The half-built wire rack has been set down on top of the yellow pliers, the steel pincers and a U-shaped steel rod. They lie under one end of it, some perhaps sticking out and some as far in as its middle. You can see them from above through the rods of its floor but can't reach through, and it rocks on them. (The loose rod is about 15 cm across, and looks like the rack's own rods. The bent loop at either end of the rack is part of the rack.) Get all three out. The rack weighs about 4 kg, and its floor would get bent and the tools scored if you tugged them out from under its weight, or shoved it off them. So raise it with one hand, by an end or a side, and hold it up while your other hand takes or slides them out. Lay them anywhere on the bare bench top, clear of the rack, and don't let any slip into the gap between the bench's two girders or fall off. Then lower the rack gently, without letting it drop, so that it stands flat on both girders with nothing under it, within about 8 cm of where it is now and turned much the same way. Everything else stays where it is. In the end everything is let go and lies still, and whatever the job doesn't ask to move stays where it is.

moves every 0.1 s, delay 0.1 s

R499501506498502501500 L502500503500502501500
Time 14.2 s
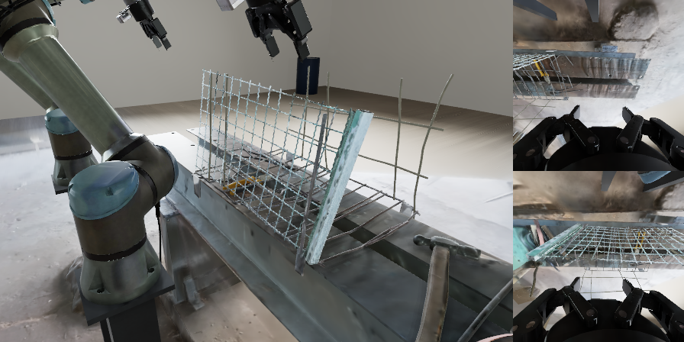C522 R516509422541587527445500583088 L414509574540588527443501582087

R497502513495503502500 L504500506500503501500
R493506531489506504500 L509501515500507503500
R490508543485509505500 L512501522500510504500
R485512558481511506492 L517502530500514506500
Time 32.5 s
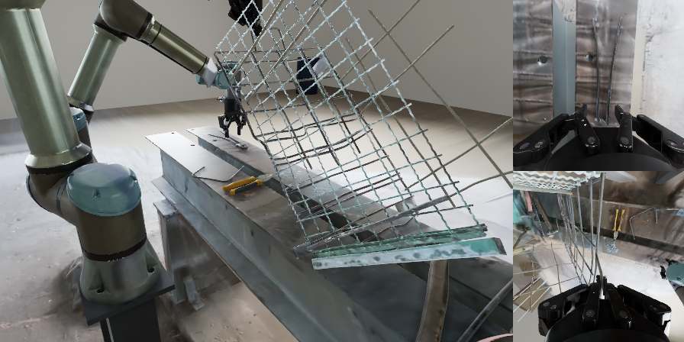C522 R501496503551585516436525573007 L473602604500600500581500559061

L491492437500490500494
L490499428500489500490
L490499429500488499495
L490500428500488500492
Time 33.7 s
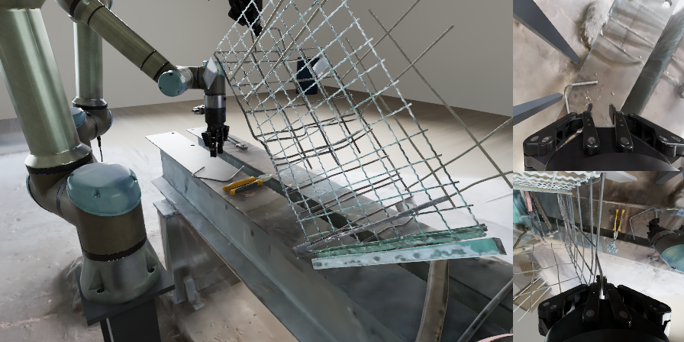C522 R501496503551585516436525573007 L461600527500600500548500588034

L491500443500491500500
L493501460500493500500
L495501473500496500500
L498500489
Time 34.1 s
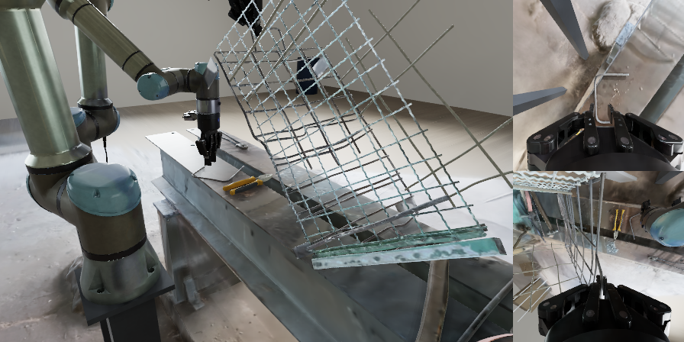C522 R501496503551585516436525573007 L458600511500600500539500592031

L499500495
hold
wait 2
L500506500
L500512500500499500500
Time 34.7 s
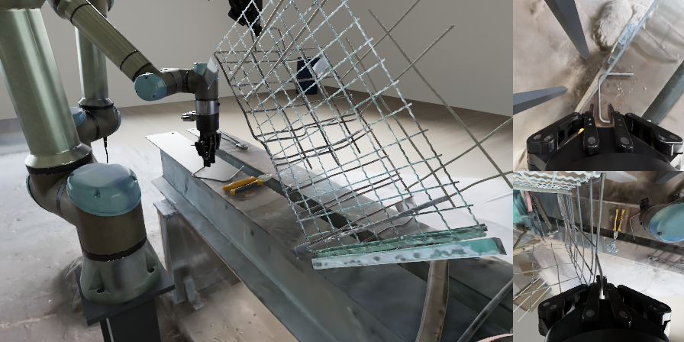C522 R501496503551585516436525573007 L458600510500600500539500592031

L501526500
L501534500
L500534501
L499528501
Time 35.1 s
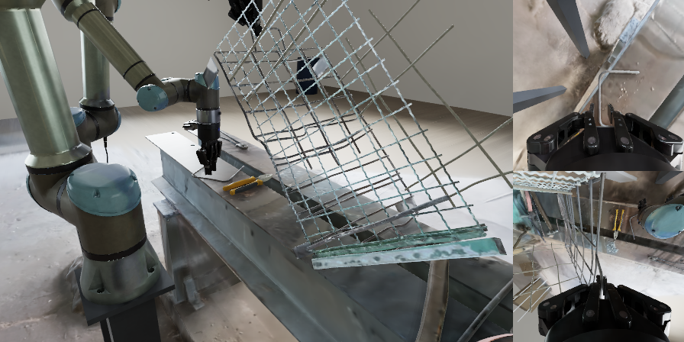C522 R501496503551585516436525573007 L459610509500600500538500592031

L499517501
L499510500
L499503500
L498502500
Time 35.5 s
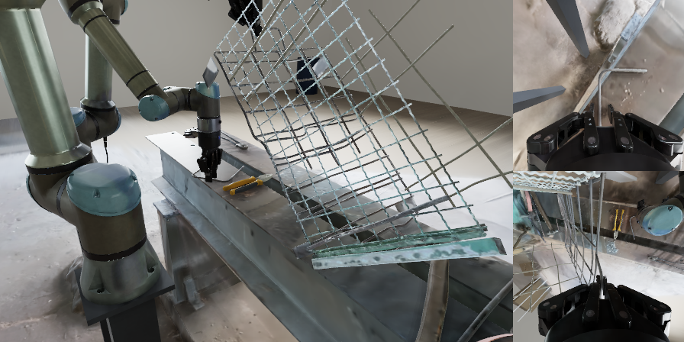C522 R501496503551585516436525573007 L459614510500600500538500592031

L499501500
L499501500
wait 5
L500500500500500500495
L500500500500500500495
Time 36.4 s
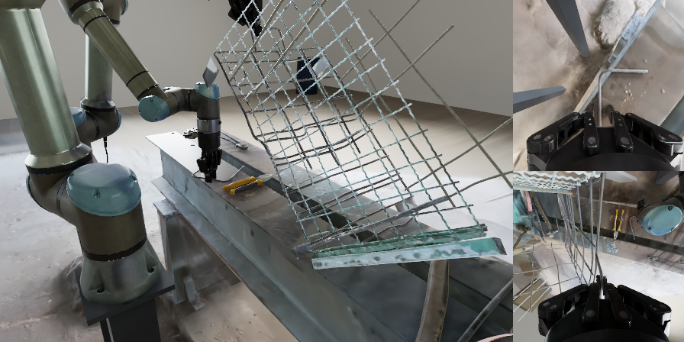C522 R501496503551585516436525573007 L459614510500600500538500592031

L500500500500500500495
hold
hold
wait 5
L500500500500500500474
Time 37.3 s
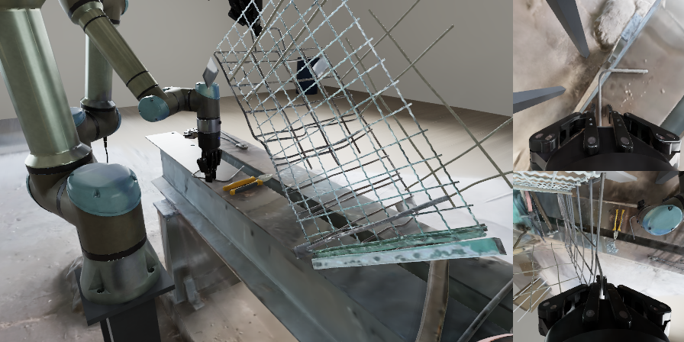C522 R501496503551585516436525573007 L459614510500600500538500592026

L500500500500500500474
L500500500500500500475
L500500500500500500490
L500500500500500500494
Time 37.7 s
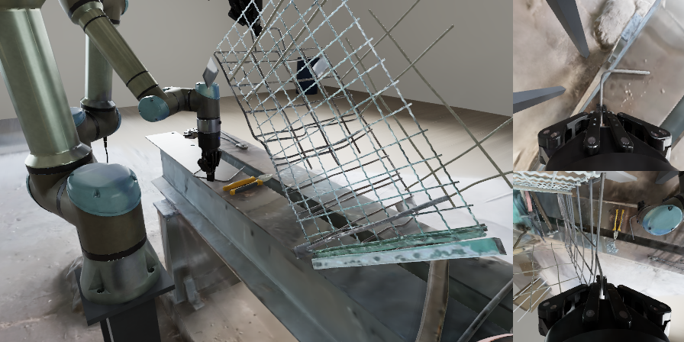C522 R501496503551585516436525573007 L459614510500600500538500592006

L500500500500500500494
L500500500500500500494
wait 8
L500495500
L500490500
L500478500
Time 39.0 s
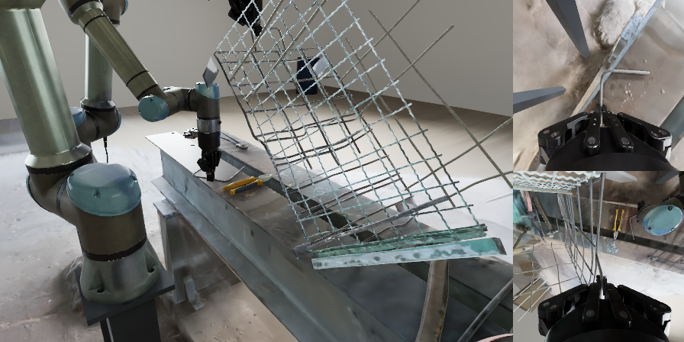C522 R501496503551585516436525573007 L458613510499600501538500592006

L501470500
L501472500
L501480500
L501490500
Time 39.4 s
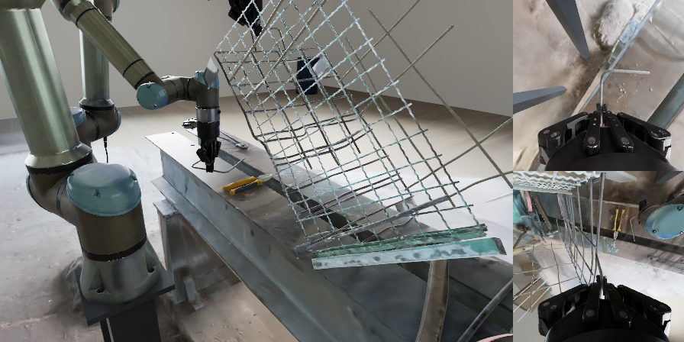C522 R501496503551585516436525573007 L458605510499600501538500592006

L501495500
hold
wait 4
L499499507500496499494
L497499514500493499494
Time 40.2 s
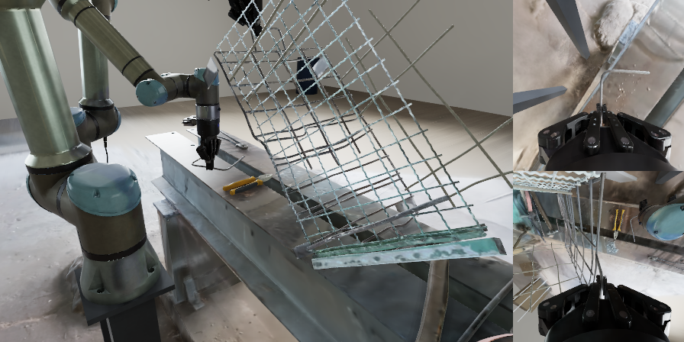C522 R501496503551585516436525573007 L459603510500600500538500593006

L491500532500484500494
L487500545500478500494
L482500561500469500494
L480500567500466500494
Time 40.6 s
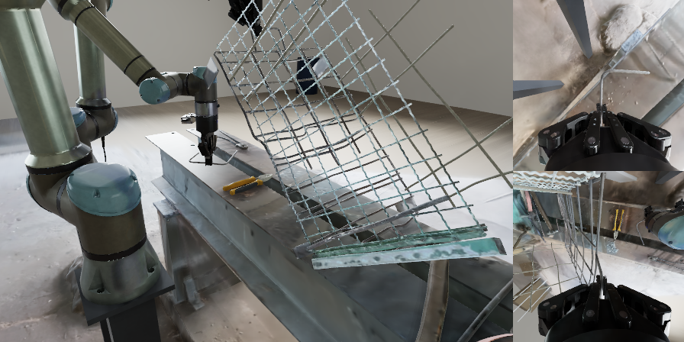C522 R501496503551585516436525573007 L455603525500600500513500599006

L479500573500464500494
L479500572500464500494
L479500572500464500494
L480500572500464500494
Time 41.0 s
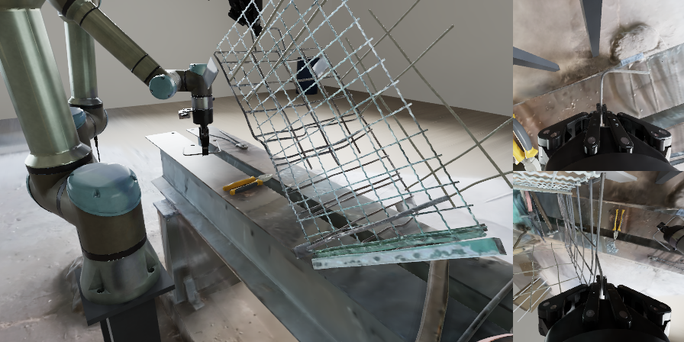C522 R501496503551585516436525573007 L448603551500600500467500594006

L482505565500468501494
L484509558500471501494
L489518539500480500494
L493523527500486500494
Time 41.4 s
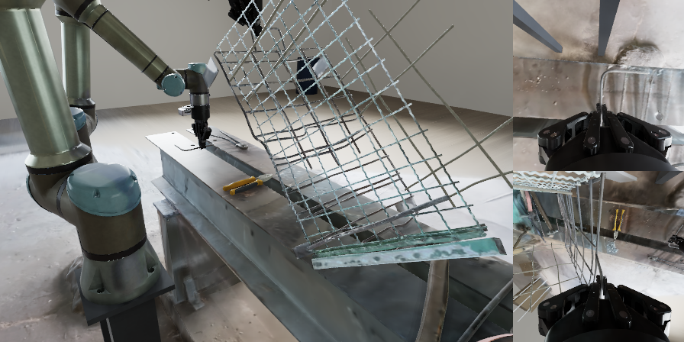C522 R501496503551585516436525573007 L442605573500600500434500576006

L496525510500495500494
L497522505
L499514500
L499509500
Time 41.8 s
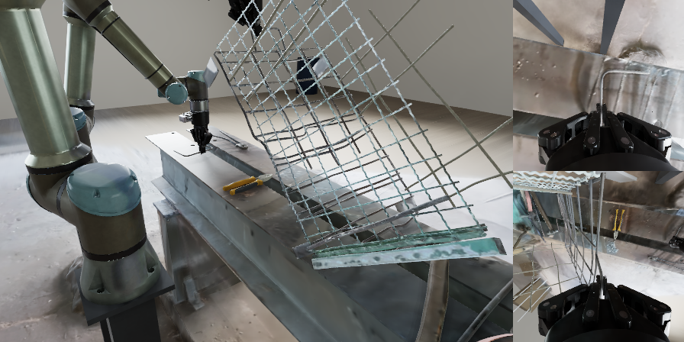C522 R501496503551585516436525573007 L442613576500600501431500573006

L499504500
L499502500
hold
hold
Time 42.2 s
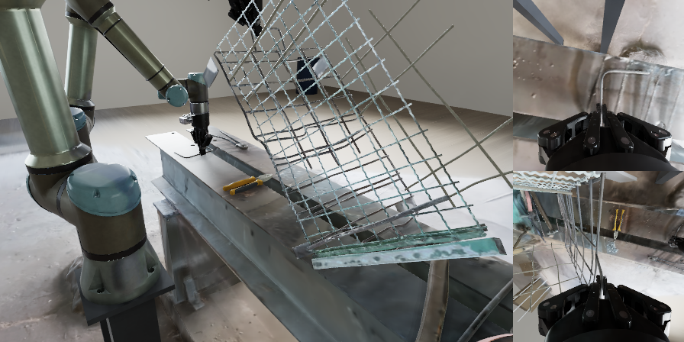C522 R501496503551585516436525573007 L442614576500600501431500573006

hold
L499501500499500500524
L499501500499500500524
L500495499500500500524
L501488500500500500513
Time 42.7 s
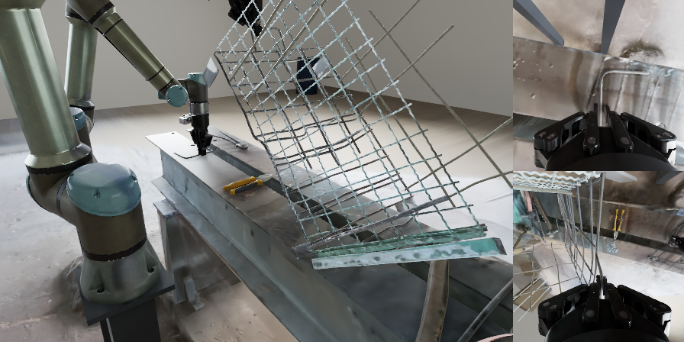C522 R501496503551585516436525573007 L441614576500600500431500573029

L503475496501500499500
L505467493
L513468478504500496505
L520474467506501494505
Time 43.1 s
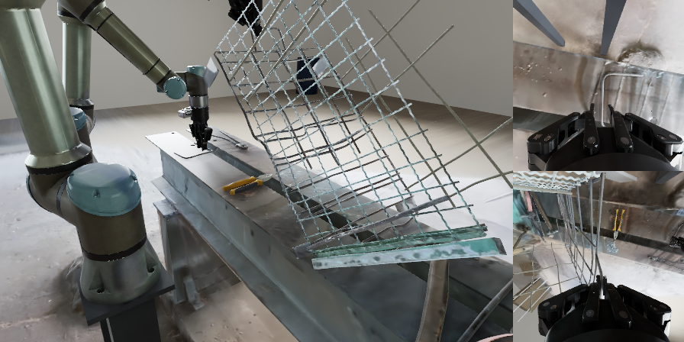C522 R501496503551585516436524573007 L443604573501600501431500573030

L528487449508502490512
L533494441509502489507
L536500434510502488513
L536500434511502488507
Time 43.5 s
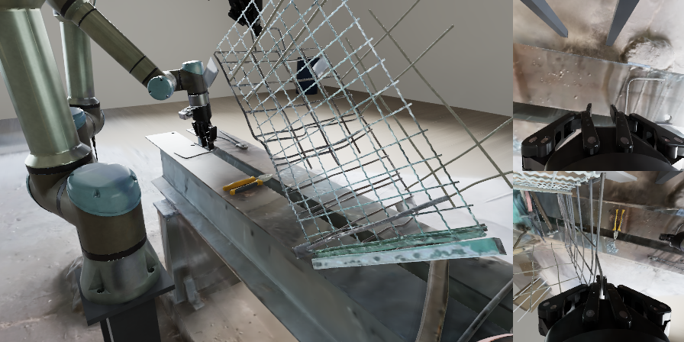C522 R501496503551585516436524573007 L454601552515598513433500574042

L535500433511502488513
L535500433511502488507
L536501434510502488514
L536502434510502488507
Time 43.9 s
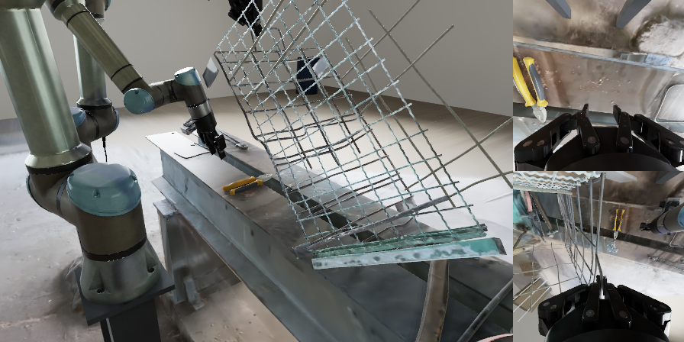C522 R501496503551585516436524573007 L467601528530592525435501576055

L536501434510502488513
L536500433511502488507
L533500439510502489512
L530501444509501490506
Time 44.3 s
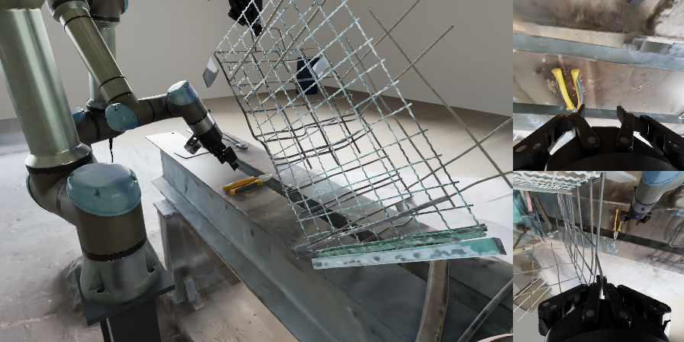C522 R501496503551585516436524573007 L479601504544582536437500578069

L521500462506501493507
L514500473504501496500
L506500489
L503500495
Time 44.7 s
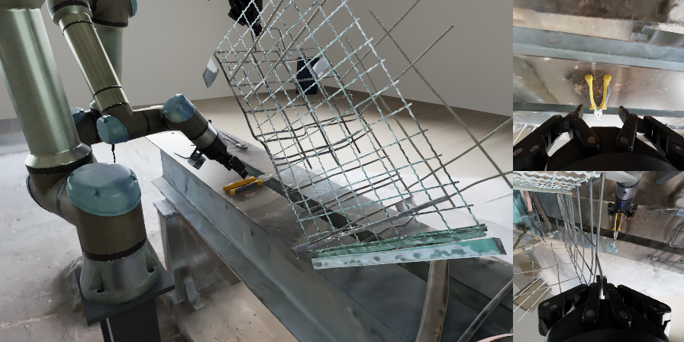C522 R501496503551585516436524573007 L485601492550577540438500578076

hold
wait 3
L503504503500499499500
L506509506
L512519512500498500500
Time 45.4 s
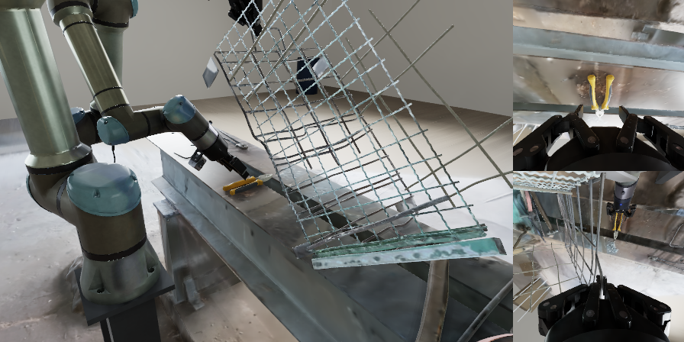C522 R501496503551585516436524573007 L486603493550576541437500578076

L517525516500498500500
L517526515
L513521512
L507512506
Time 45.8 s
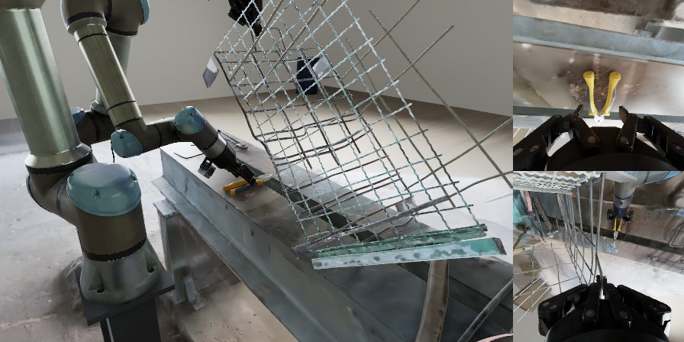C522 R501496503551585516436524573007 L492611498550576541436500577076

L504507504
L502502501
hold
L500501500500500501460
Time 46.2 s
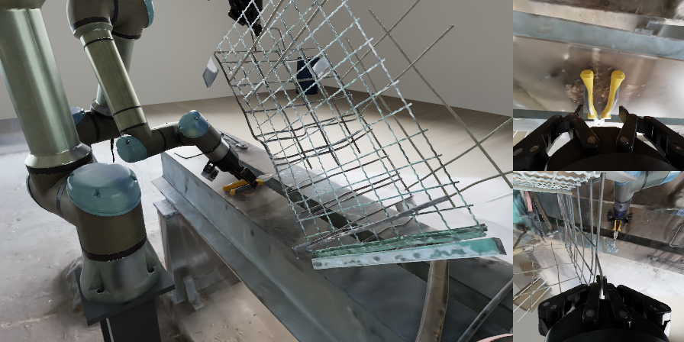C522 R501496503551585516436524573007 L493612499550576541436500577076

L500501500500500501460
L500501500500500500460
L500500500500500500460
L500500500500500500460
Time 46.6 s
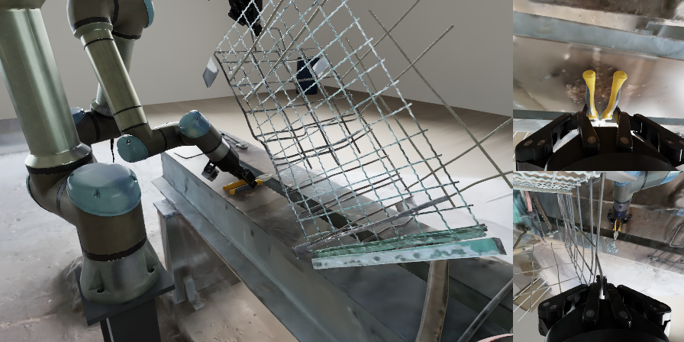C522 R501496503551585516436524573007 L493613499549576541436500577053

L499500500500500500460
L500495500500500500460
L500490500
L500478500
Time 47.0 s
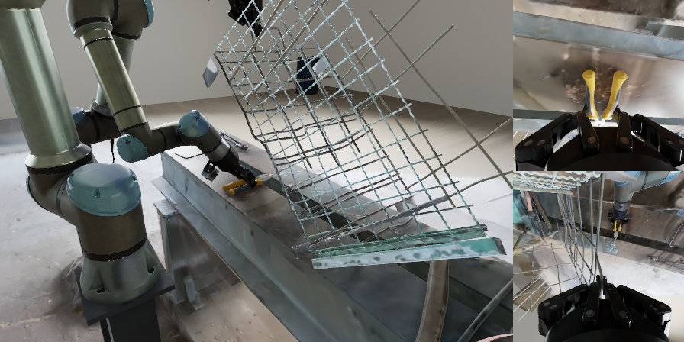C522 R501496503551585516436524573007 L492612499549577542436499577053

L501470499
L501471499
L501479499
L501489499
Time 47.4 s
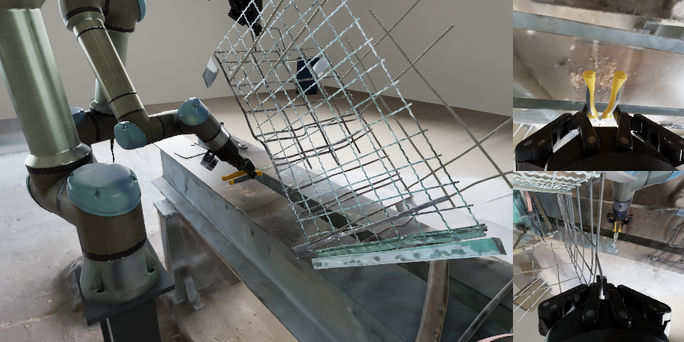C522 R501496503551585516436524573007 L492603500549577542436499577053

L502494499
L501498499
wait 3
L497499505500498500490
L493500510500497500490
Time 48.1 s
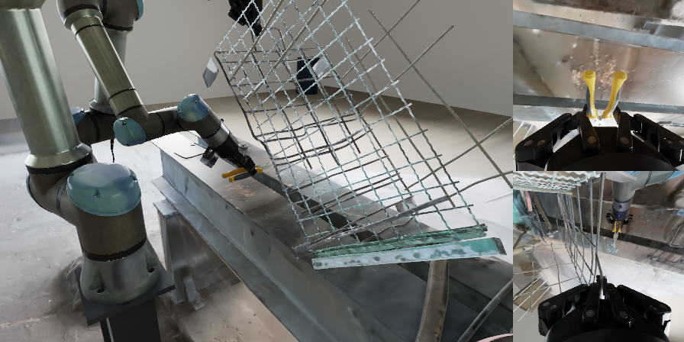C522 R501496503551585516436524573007 L492601499549577542435500576053

L482500525500494500490
L474500536500491500490
L464499550500488500490
L460500555500486500490
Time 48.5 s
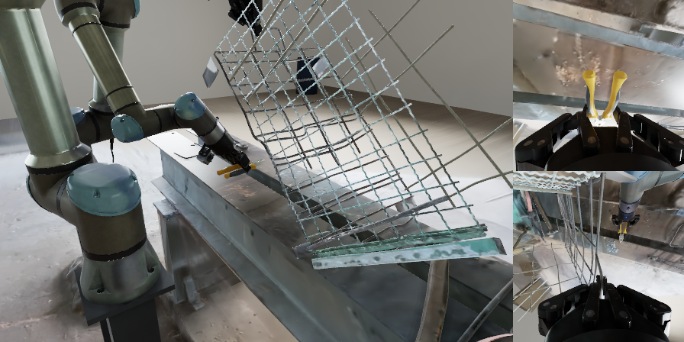C522 R501495503551585516436524573007 L484601511544577546428500569053

L456500559500486500490
L456500559500485500490
L456499559500485500490
L457499559500485500490
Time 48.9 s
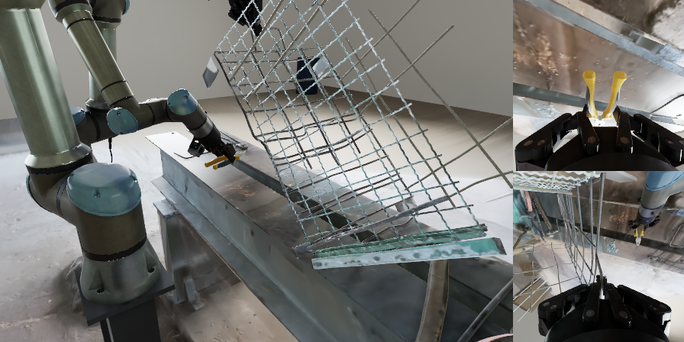C522 R501495503551585516436524573007 L469601533535577554416500555053

L456500559500485500490
L456500559500486500490
L456500559500485500490
L456500559501486500490
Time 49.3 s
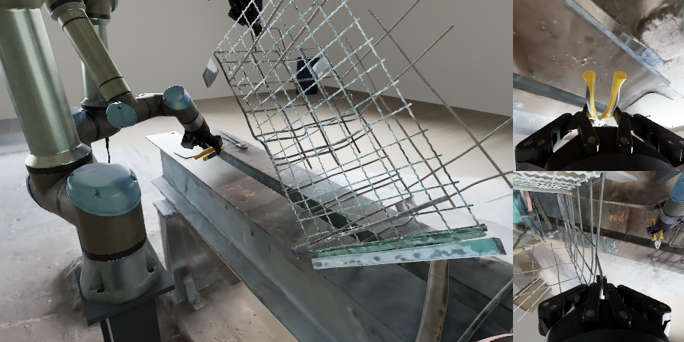C522 R501495503551585516436524573007 L453601555524577559408500538053

L456500558501485500490
L456500558500486500490
L456500558500485500490
L456500558500485500490
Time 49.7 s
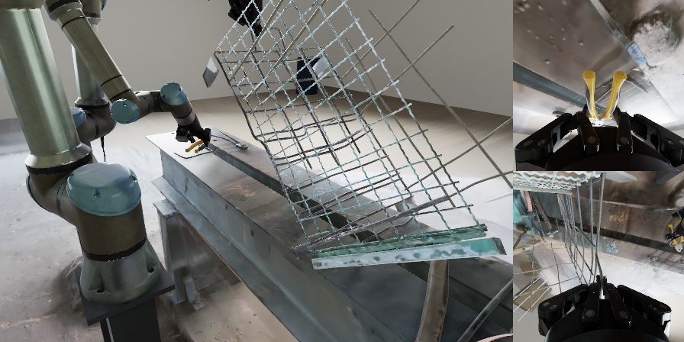C522 R501495503551585516436524573007 L437601576513577563402500521053

L456500558500485500490
L456500558500486500490
L456501558500486500490
L457500558500485500490
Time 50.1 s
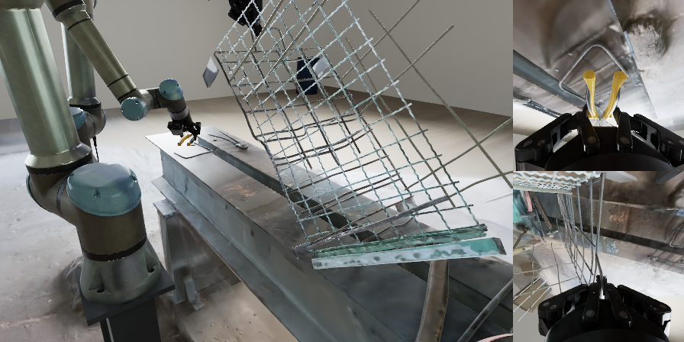C522 R501495503551585516436524573007 L422601598501577564400500502053

L457501558500485500490
L457500558500485500490
L461506550500488500490
L467511544500489500490
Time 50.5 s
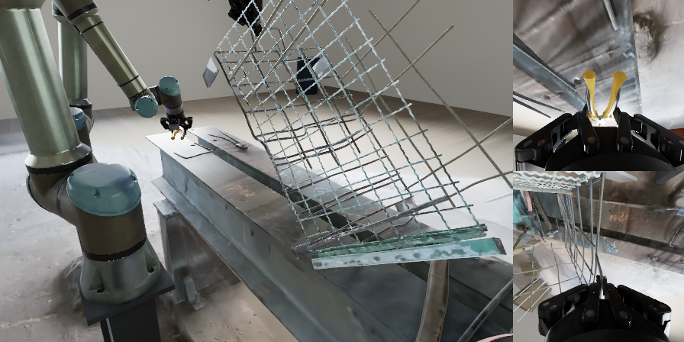C522 R501495503551585516436524573007 L406601619489577564401500483053

L479520528500493500490
L486524519500495500490
L494524507
L497520503
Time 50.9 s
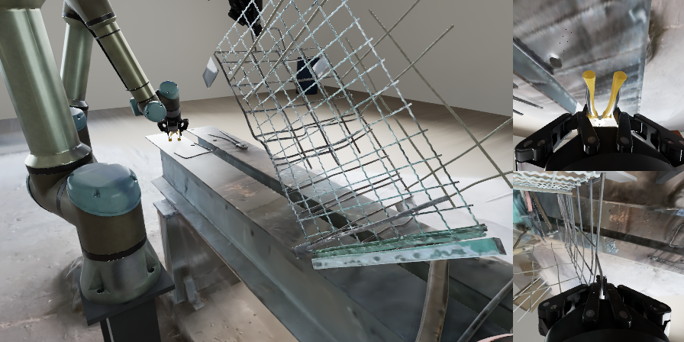C522 R501495503551585516436524573007 L400609627485577563403500476053

L501512500
L500507500
L500503500
hold
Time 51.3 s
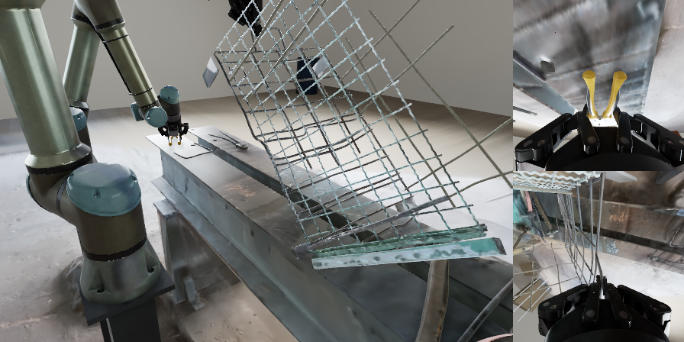C522 R501495503551585516436524573007 L400612627485577563403500476053

hold
hold
hold
L499500500500500500523
L500500500500500500523
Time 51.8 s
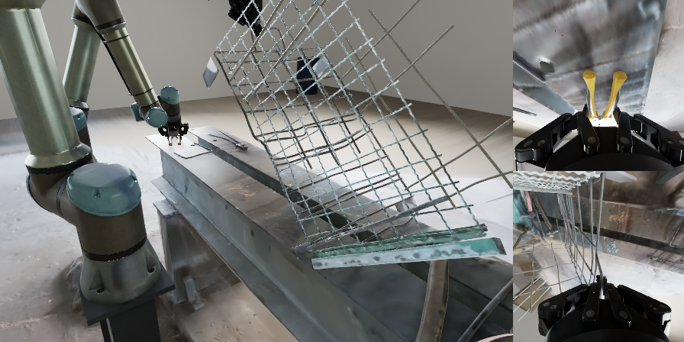C522 R501495503551585516436524573007 L400612627485577563403500476053

R497504504499500499493 L499495500500500500523
R495508508 L499491500500500500517
R488520518496500497493 L500479501499500500505
R484529524495500496493 L500471501
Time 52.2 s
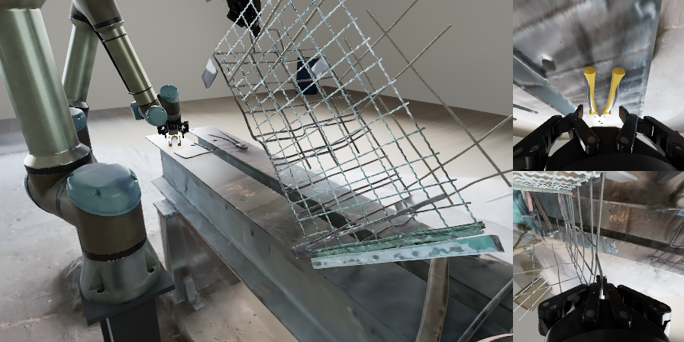C522 R500498505552584515437527573007 L400609627485577562403500476076

R480537529493500495493 L499462508495500499500
R480538528493500495493 L497460514492500498500
R481540528492500495493 L495462527486500496505
R481541527492500495493 L494466533482500495505
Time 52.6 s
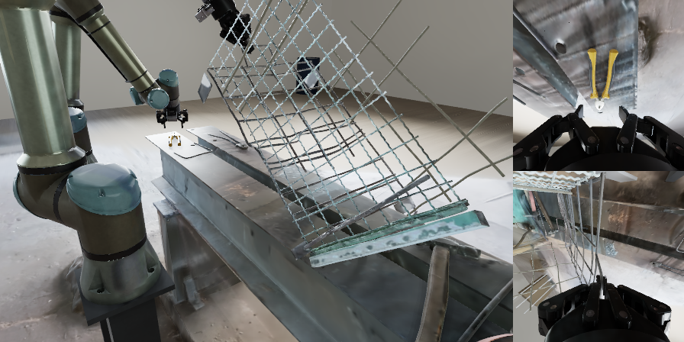C522 R493511516557582507439537570007 L400595632486583555403500477076

R482541526493500495493 L493471540478500494508
R482542525493500495493 L493472541477500494500
R483543523493500494493 L493476538479500494506
R484544523492500494493 L494480533482500495500
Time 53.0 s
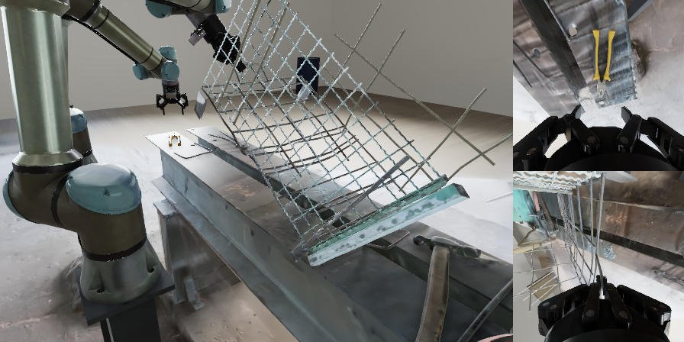C522 R486526525562578499441547566007 L397585647493595529403500477084

R485544521492500494493 L496487522487500497500
R485545521492500495493 L497491515491500498500
R486545519493500495493 L498497505496500499500
R487546518493500495493 L499499502
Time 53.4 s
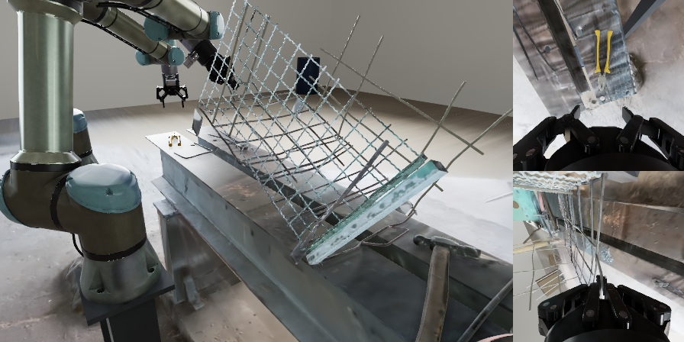C522 R481542533567573492445557561007 L396581653496598517403500476087

R488547517493500494493
R489547516492500494493
R490548515492500494493
R490548514492500495493
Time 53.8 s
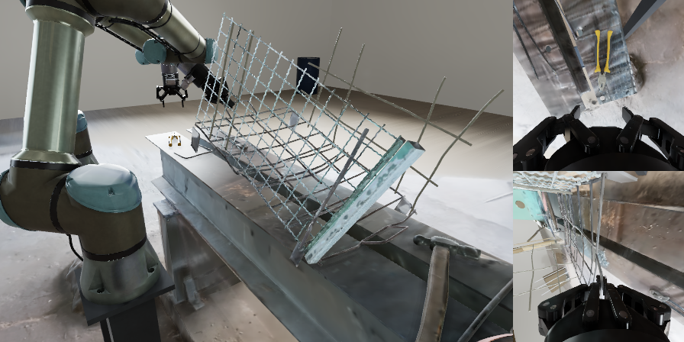C522 R477559539572568485449566555007 L396581653496598517403500477087

R491549513492500495493
R492549512492500494493
R493548510493500494493
R493546509493500494493
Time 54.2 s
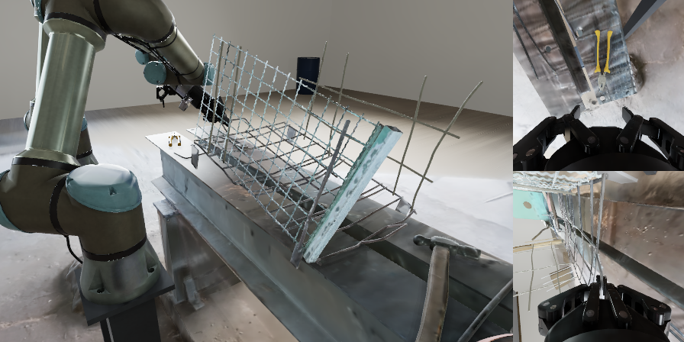C522 R474577543576561479454574548007 L396581653496598517403500477087

R495542507494500496493
R496538506494500496493
R497533504495500496493
R497531503495500496493
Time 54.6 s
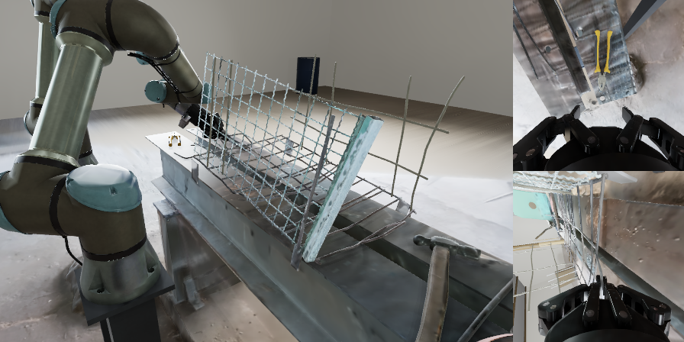C522 R472591546579556475457580543007 L396581653496598517403500477087

R498527502496500497493
R498524502496500497493
R499521502496500497493
R499519501497499497493
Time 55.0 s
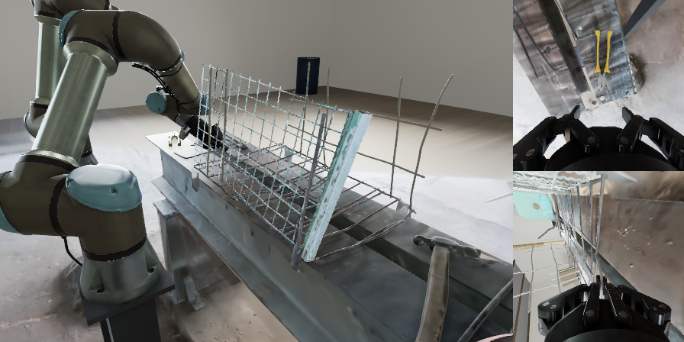C522 R471600547581552472460583539007 L396581653496598517403500477087

R499516501497499498493
R499514500
R499513500497500499493
R500511500
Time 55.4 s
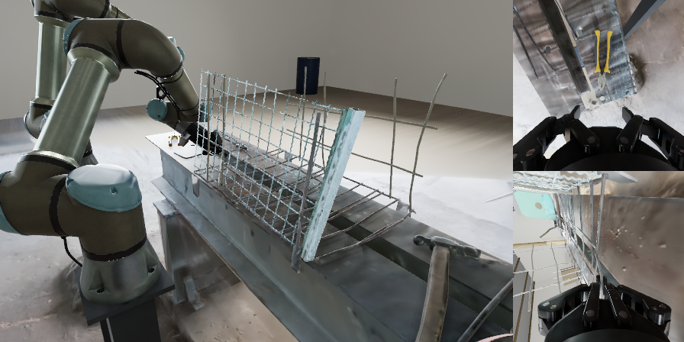C522 R471605547582550471461585537007 L396581653496598517403500477087

R500511500498500498493
R500510500
R500508500
R500505500
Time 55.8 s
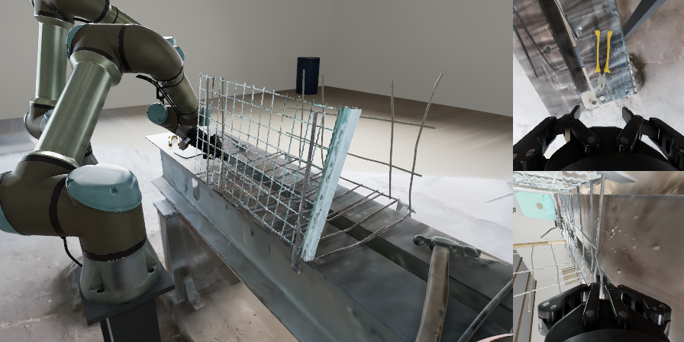C522 R471609547582548470462586535007 L396581653496598517403500477087

R500502500
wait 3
R500502500
R500503500
R500503500
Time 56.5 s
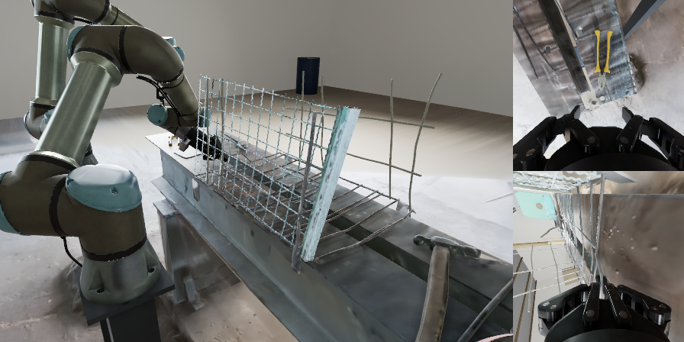C522 R471609547582548470462586535007 L396581653496598517403500477087

R501502499
R501503499
R501503499
R500504499
